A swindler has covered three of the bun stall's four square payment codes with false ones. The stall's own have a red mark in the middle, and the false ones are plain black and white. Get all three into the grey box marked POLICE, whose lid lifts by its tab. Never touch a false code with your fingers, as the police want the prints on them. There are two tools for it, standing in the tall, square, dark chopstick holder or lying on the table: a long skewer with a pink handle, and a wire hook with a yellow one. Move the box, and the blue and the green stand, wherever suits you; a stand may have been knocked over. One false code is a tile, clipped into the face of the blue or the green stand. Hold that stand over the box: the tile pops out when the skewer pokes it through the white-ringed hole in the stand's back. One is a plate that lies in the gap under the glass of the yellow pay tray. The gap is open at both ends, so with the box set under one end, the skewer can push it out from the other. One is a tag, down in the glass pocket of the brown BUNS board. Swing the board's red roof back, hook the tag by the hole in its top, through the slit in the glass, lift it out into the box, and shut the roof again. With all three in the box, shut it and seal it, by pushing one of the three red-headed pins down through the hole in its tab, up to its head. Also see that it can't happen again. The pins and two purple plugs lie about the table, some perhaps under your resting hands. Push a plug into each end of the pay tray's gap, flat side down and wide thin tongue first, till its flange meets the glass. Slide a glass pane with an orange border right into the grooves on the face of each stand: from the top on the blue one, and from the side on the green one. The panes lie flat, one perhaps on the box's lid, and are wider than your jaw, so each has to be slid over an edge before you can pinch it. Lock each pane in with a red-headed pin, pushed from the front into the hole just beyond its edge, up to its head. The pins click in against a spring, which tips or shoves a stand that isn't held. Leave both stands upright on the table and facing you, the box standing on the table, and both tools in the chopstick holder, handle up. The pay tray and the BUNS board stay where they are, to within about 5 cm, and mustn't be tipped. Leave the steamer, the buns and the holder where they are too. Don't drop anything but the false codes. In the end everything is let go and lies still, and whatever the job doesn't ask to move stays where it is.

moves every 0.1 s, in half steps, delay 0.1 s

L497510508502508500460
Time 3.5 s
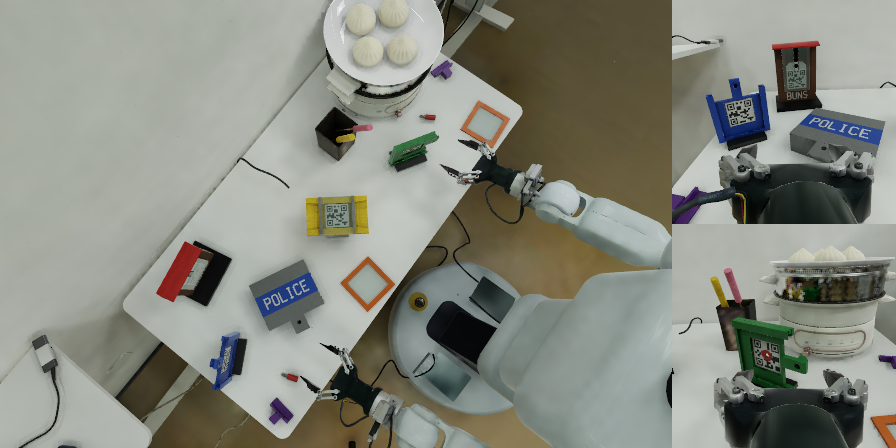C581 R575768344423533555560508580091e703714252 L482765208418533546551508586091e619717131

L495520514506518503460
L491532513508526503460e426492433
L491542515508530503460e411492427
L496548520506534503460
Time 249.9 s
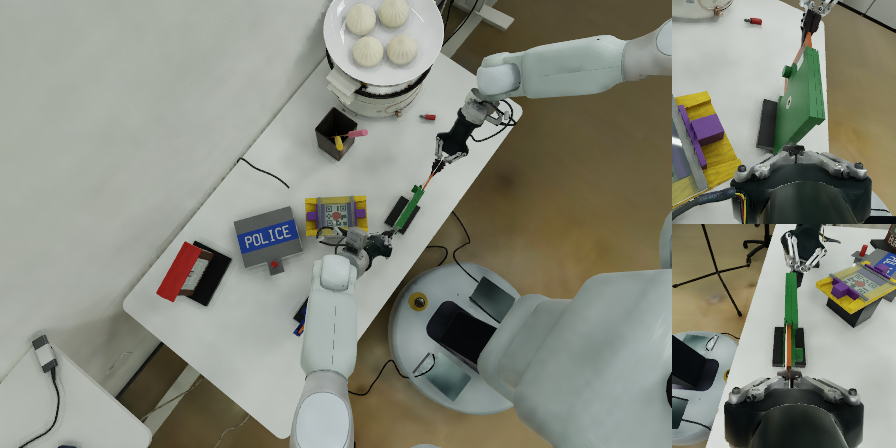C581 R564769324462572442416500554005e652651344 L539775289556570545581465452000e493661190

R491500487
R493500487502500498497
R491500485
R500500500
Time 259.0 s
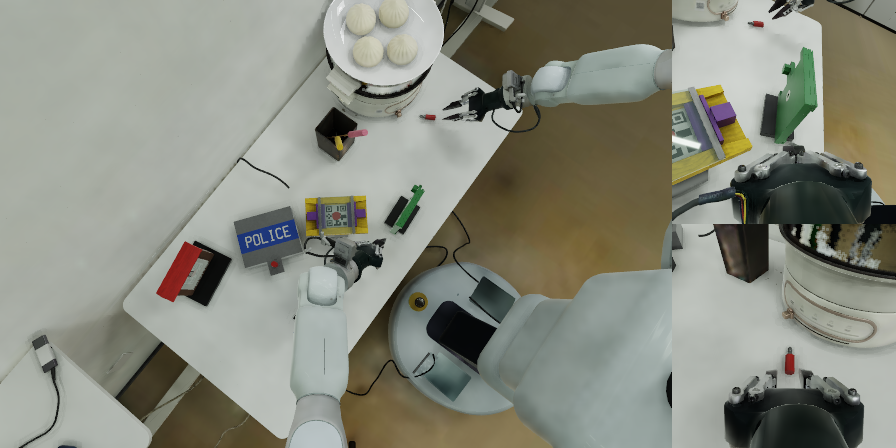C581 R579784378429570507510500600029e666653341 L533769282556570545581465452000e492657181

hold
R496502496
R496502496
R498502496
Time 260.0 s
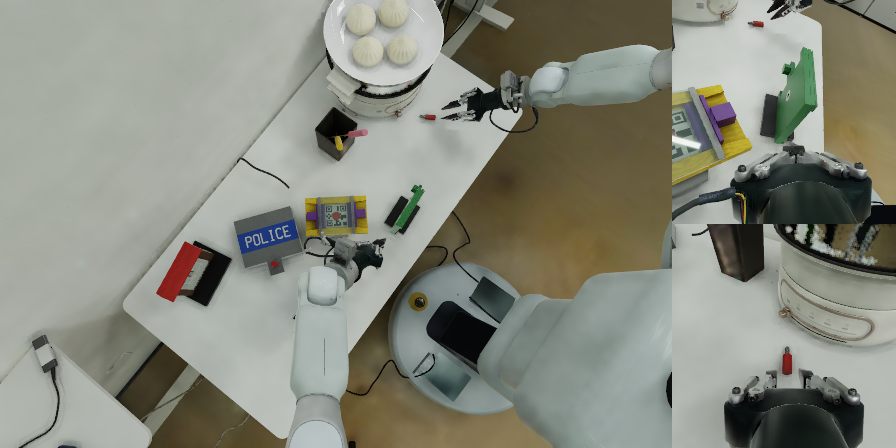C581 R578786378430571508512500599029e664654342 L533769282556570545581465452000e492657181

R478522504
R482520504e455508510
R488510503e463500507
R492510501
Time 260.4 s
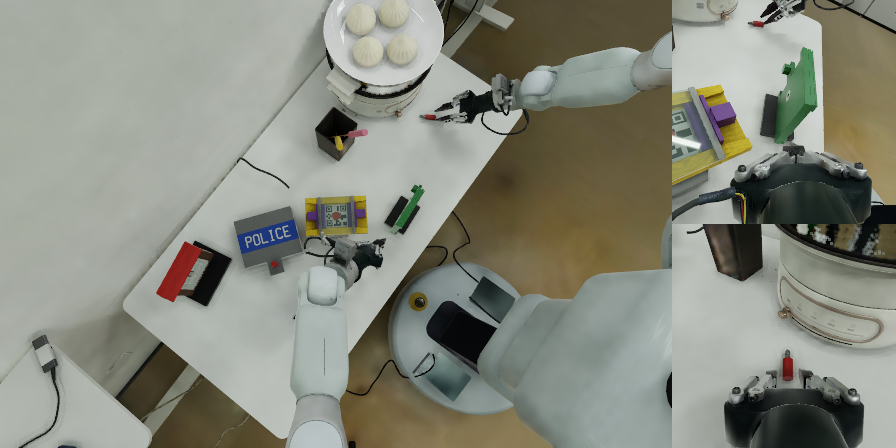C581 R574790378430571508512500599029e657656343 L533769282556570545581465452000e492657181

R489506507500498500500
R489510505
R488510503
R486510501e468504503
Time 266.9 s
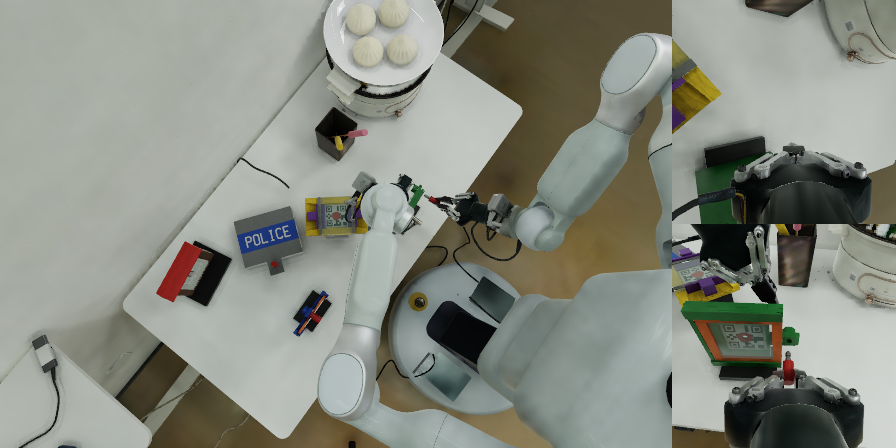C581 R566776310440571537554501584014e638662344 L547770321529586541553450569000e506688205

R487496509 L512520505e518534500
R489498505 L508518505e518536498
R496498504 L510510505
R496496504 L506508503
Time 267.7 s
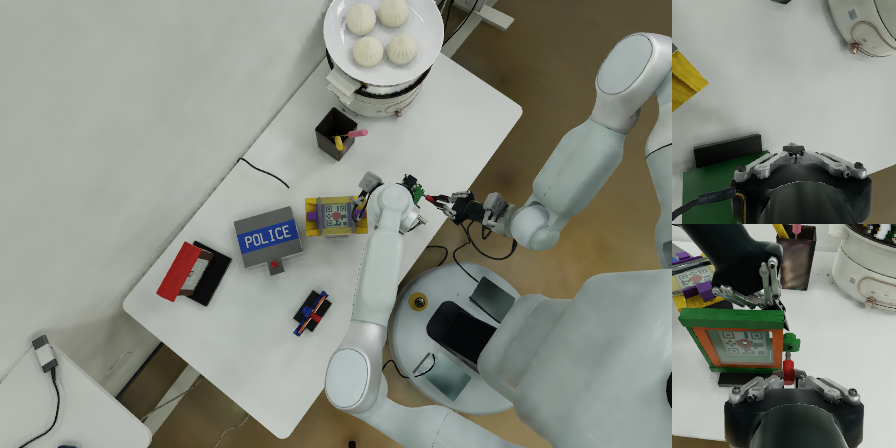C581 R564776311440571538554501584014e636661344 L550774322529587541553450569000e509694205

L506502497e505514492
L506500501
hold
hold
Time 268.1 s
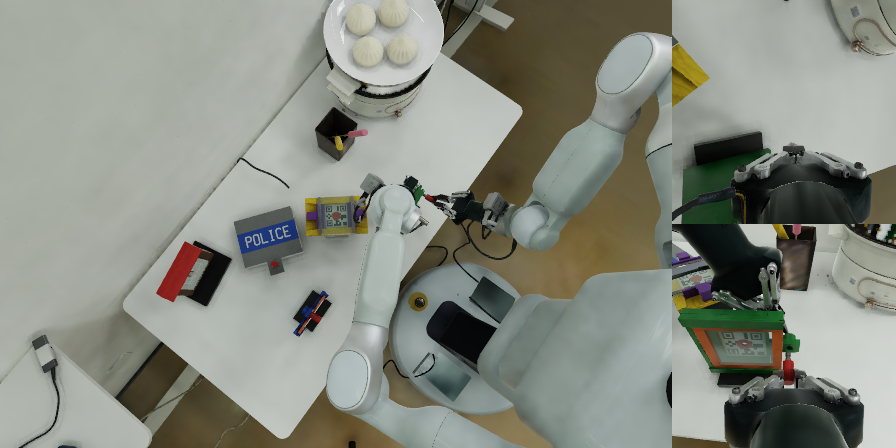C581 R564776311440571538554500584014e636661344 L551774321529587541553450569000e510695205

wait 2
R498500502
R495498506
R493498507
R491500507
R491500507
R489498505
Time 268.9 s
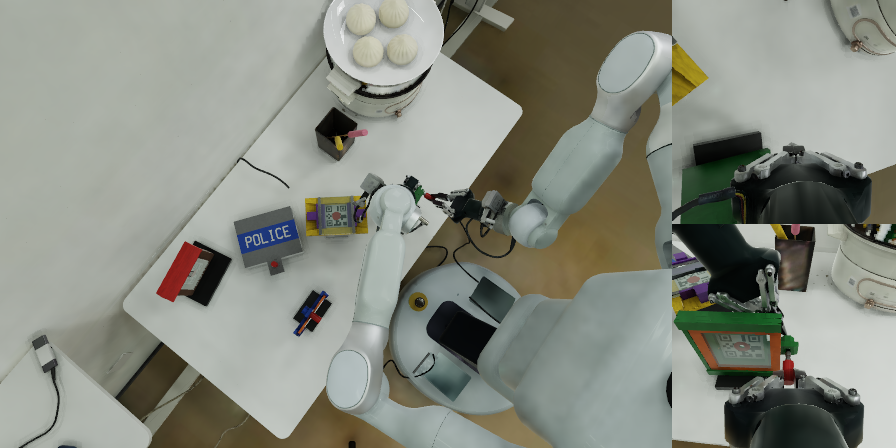C581 R563776313441571538554500584014e636660344 L551774322529587541553450569000e510695205

R489498505
R487498505
R487498507
R487498507
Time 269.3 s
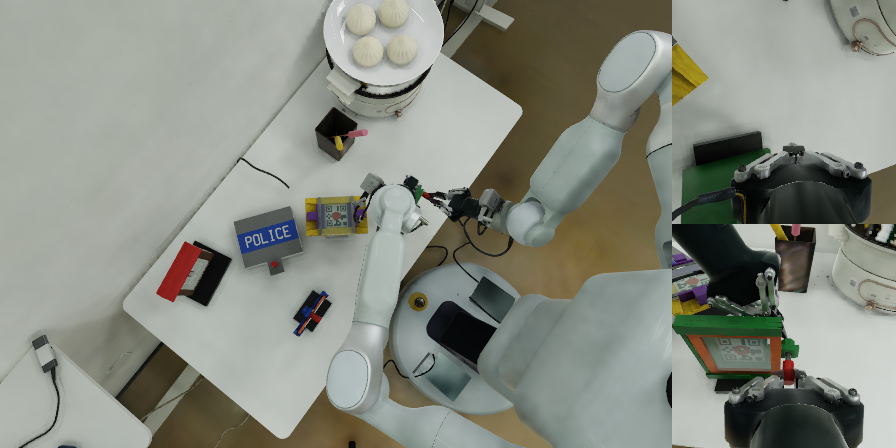C581 R562776313441571538554500584014e636660344 L551774322529587541553450569000e510695205

R489500507
R489500507
R487498507
R487498509
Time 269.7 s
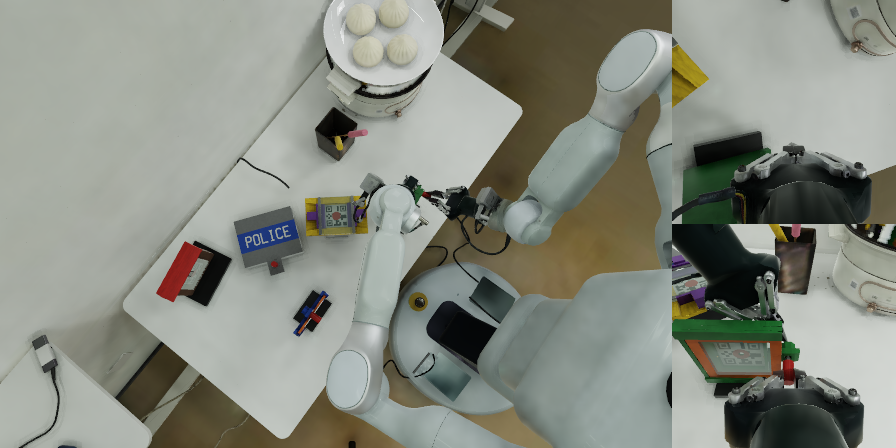C581 R560776314441571538554501584014e635660344 L551774322529587541553450569000e510695205

R487498509
R487498509
R487498509
R485498509
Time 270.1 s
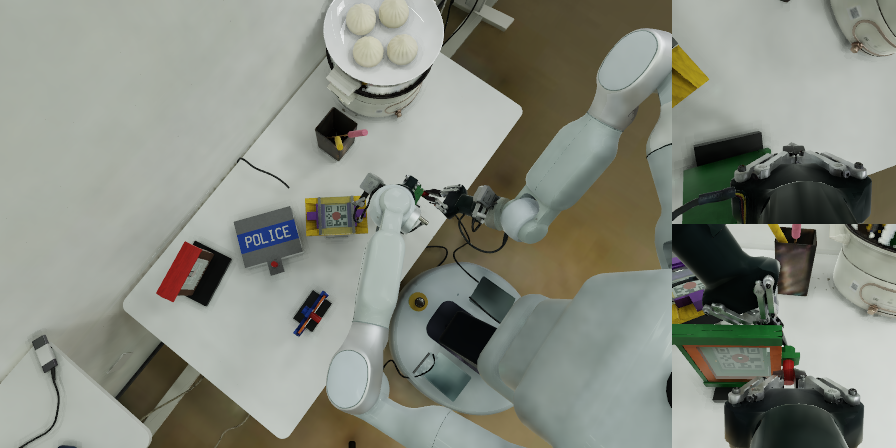C581 R559776315441571538554501584014e635659344 L550774322529587541553450569000e510695205

R483498510e488490499
R500500500500500500490 L504500498
R500500500 L506500499
L506500497
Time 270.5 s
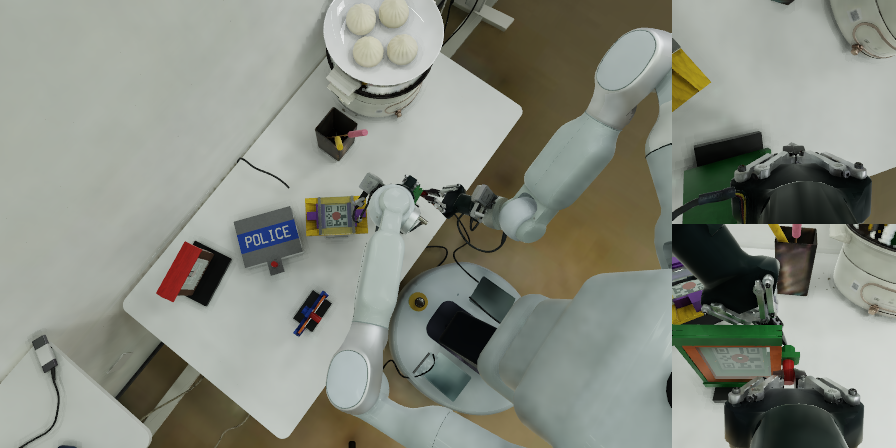C581 R558776315441571538554501584014e634659344 L550774322528587541552450569000e510695205

L506500499
L506500499
R500500500 L504500498
R502498498 L504500498
R500498498500500500515 L504500498
R500500500500500500515 L504502498
R498500500500500500513
L494500501
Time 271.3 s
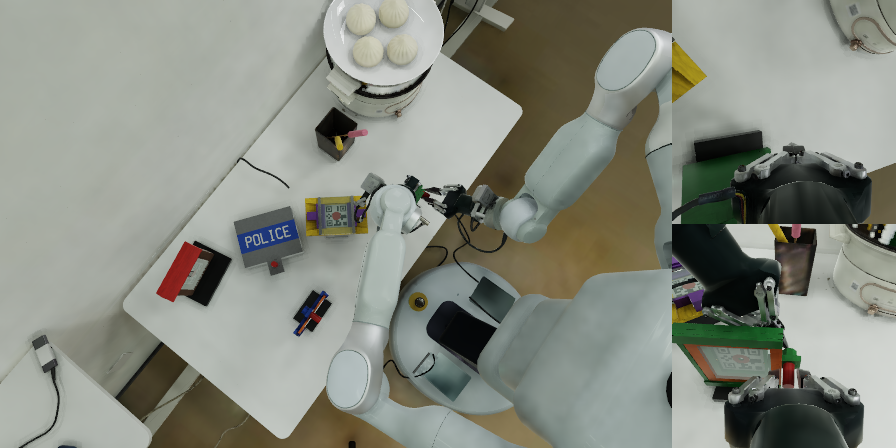C581 R559776315441571538555500584025e634659344 L551774321529586541553450569000e510695205

L494500501
L494500501
L496500500
R506492497 L489500505
R513484491 L483500508
R521476486 L477490506
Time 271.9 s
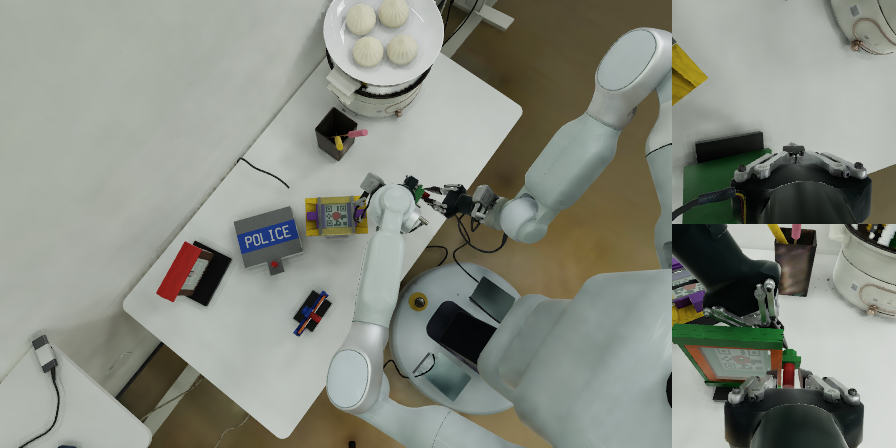C581 R559775315441571538555500584028e634658344 L550775322529587541553450569000e509695205

R528472483 L476478502
R530470483 L474462494
R528470483 L477448484
R519482490 L489462491e492502479
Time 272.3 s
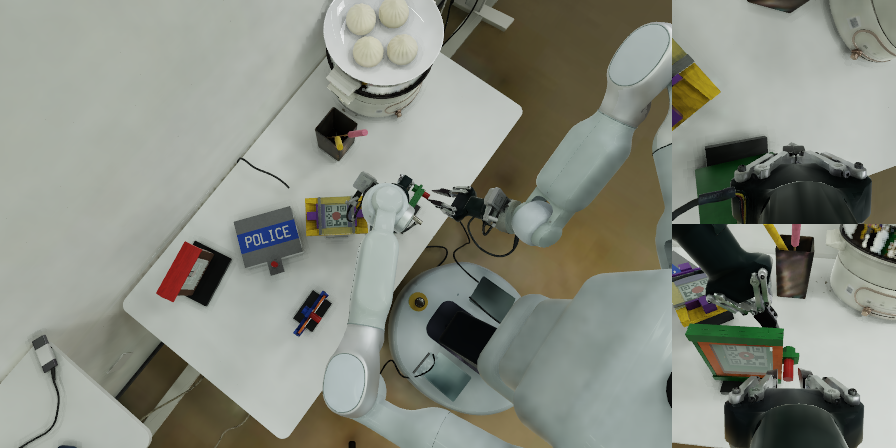C581 R563769312441571538555500584028e637656344 L546770320529587540552451569000e508693204

R509494495 L498484502e501510490
R504500498 L508498501
R504500498 L504498500
R504500498
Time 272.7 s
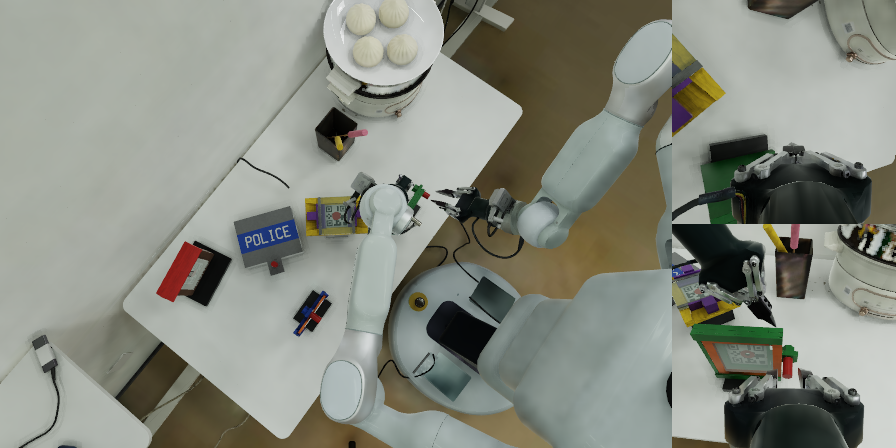C581 R565768311441571538555500584028e639655344 L545767320529587541553450569000e507693202

R504500498
hold
hold
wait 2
R509500511500500500540 L506472503502496500540
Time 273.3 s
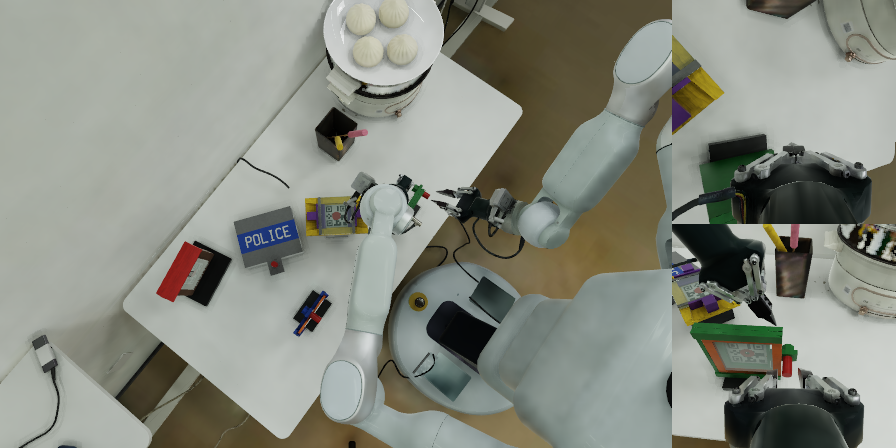C581 R565768311441571538555500584028e640654344 L545767320529587541553450569000e507693202

R518500522500500500540 L512444503502490500540
R525500535500502500531 L518426502502490500540
R526500539500502500512 L520424498502492500540e504512496
R526500541 L520428496502492500529e510520497
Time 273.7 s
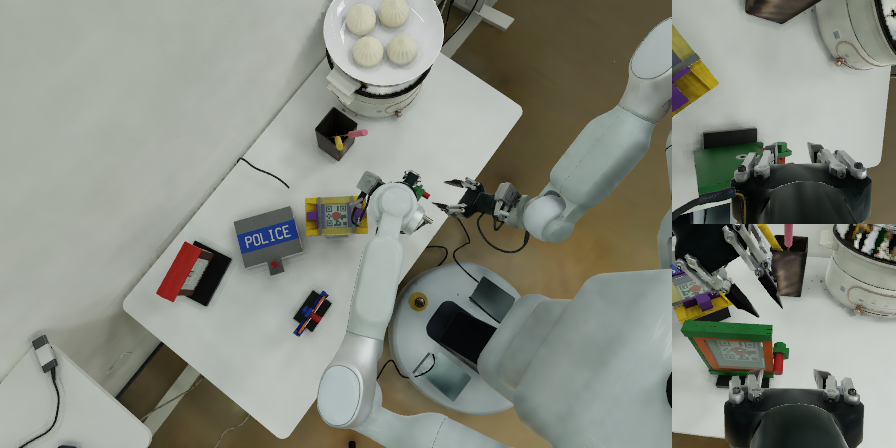C581 R568768315441572537554501584068e647652344 L547757319526587543548450572047e506692200

R531500549e579488490 L526442476502492498516
R537500554e594486485 L524454454500494500500
R544500562 L516486439
R542498562 L516508437502498500500e502532442
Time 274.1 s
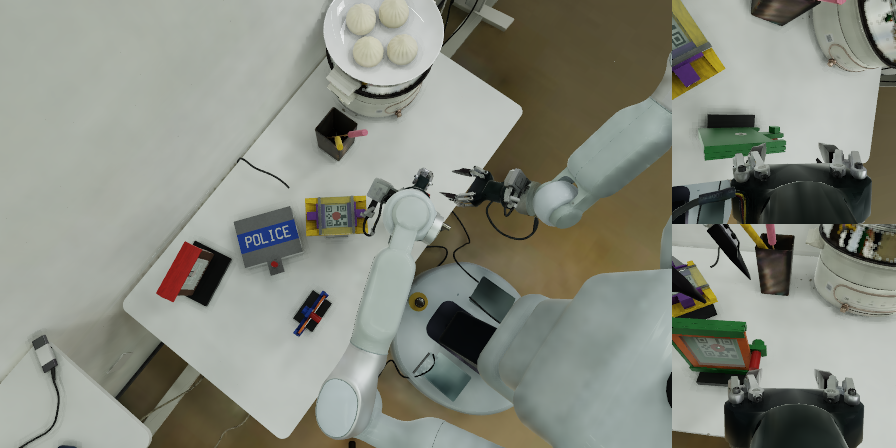C581 R575768322440572536553501585069e662649342 L550746313523587544544450575069e506694195

R540498562 L514526435500496498500e508540436
R540498562 L520530438500496496500
R540498562 L514532441500496500500
R540496564 L516536441498496500500
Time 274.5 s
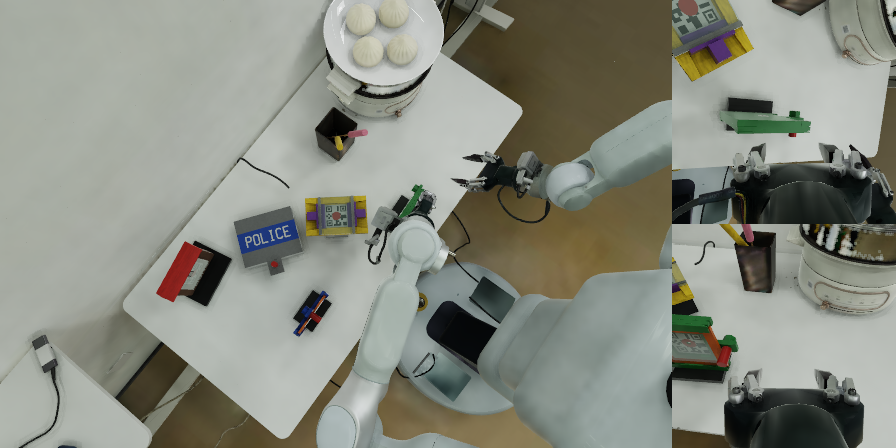C581 R583768333441572536553501585069e682648334 L552752299521586546541450576069e506700182

R524496544502506502500 L518540441
R510494525502508504500 L516542441500498500500
R499498506 L515538445500496500500
L517532453
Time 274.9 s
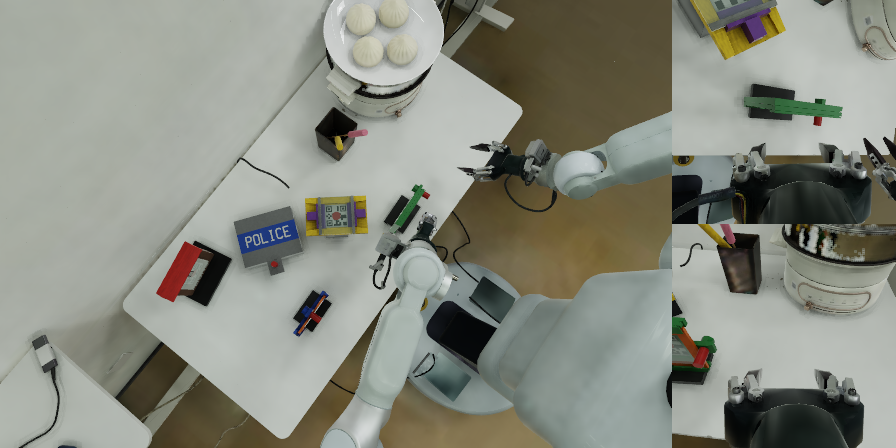C581 R586768338441571538554501584069e694651327 L554759289520586547540449577069e507702172

L514526463
R504502502 L508516479e510512479
R504502502 L508512483498498498500e512512483
L506512482
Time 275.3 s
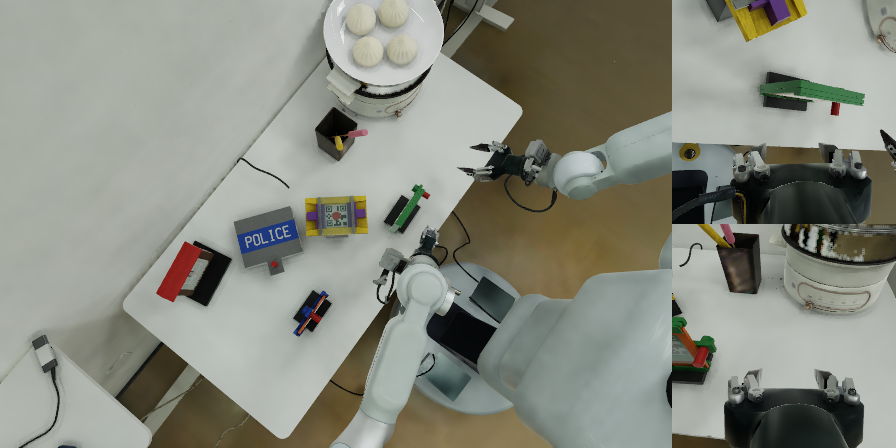C581 R586768338441571538555501584069e694651327 L556763283520586546539450577069e509704165

L504514482
L504512484
L505510486
L503510486
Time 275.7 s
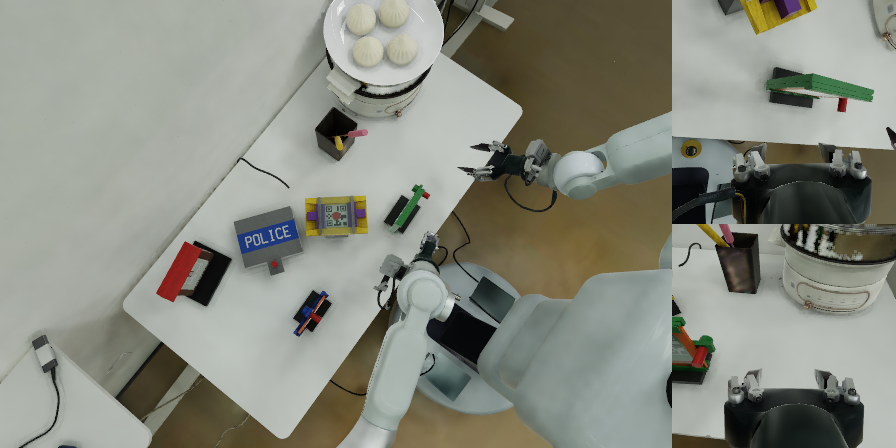C581 R587768339441571538555501584069e694651327 L556765280520586546538449577069e510705162

L505510486500498500500
L505510486
L505506490
L502504496
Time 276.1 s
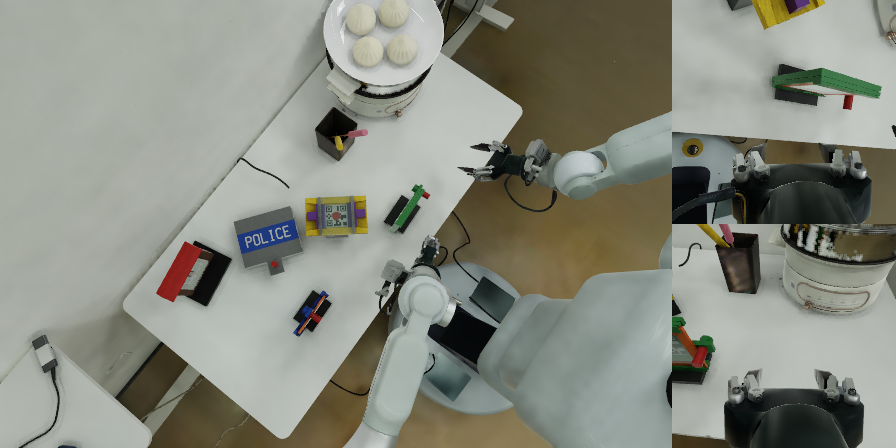C581 R587768339441571538555501584069e694651327 L557767278520586547537449578069e510705159

hold
hold
hold
hold
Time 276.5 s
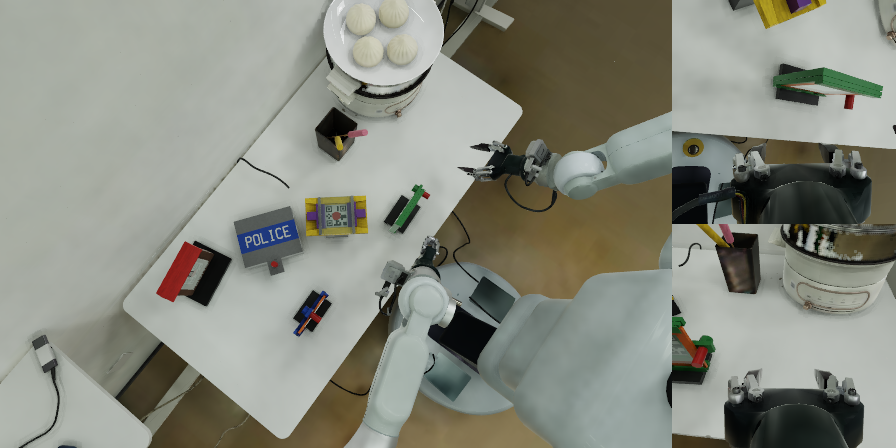C581 R587768339441571538555501584069e694651327 L557767278520586547537449578069e510705159

hold
hold
hold
hold
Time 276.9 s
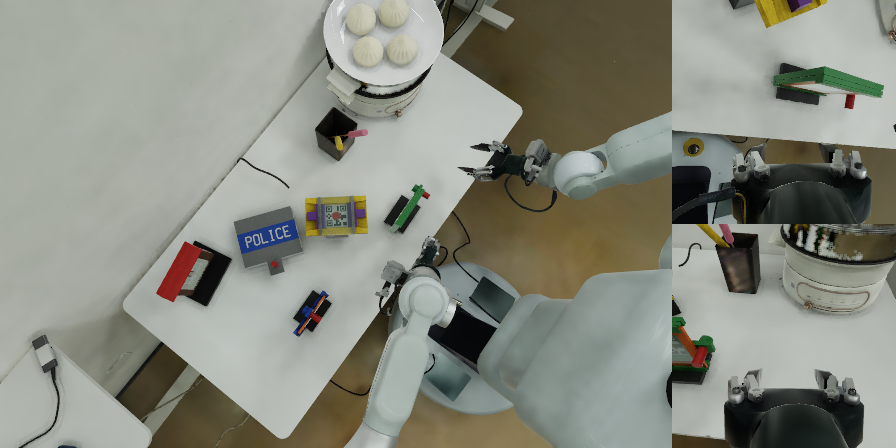C581 R587768339441571538555501584069e694651327 L557767278520586547537449578069e510705159

hold
hold
hold
hold
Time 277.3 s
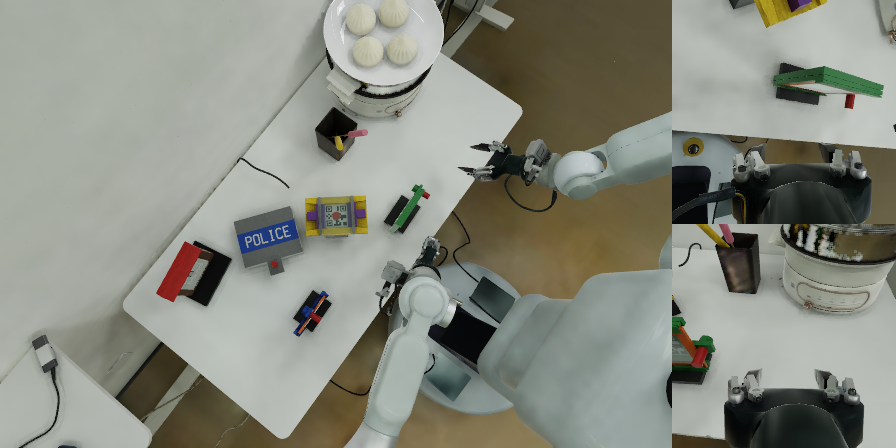C581 R587768339441571538555501584069e694651327 L557767278520586547537449578069e510705159

done
